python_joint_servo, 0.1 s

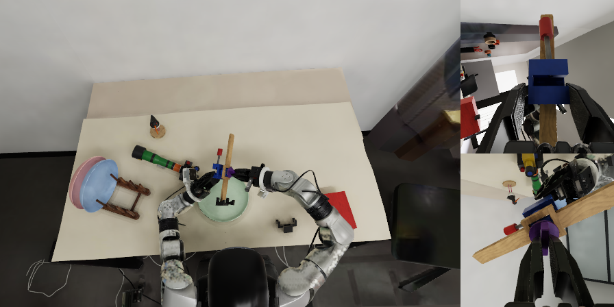R joints -73 -62 45 -4 -96 -41 -24, 341 -11 223, 34 85 -40, -90 42 13, 7. L joints -43 18 10 44 -85 69 -48, 352 50 183, 40 -74 53, -20 50 85, 41. Camera 29 24 1023, 43 -3 -90, -3 -100 1
right.servo_j([-1.274, -1.077, 0.783, -0.070, -1.672, -0.712, -0.417])
right.gripper.move(0.007)
left.servo_j([-0.742, 0.308, 0.175, 0.766, -1.486, 1.196, -0.844])
left.gripper.move(0.041)

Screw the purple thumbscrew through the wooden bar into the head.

right.servo_j([-1.286, -1.046, 0.759, 0.007, -1.444, -0.824, -0.292])
right.gripper.move(0.000)
left.servo_j([-0.743, 0.304, 0.171, 0.764, -1.489, 1.208, -0.843])
left.gripper.move(0.000)
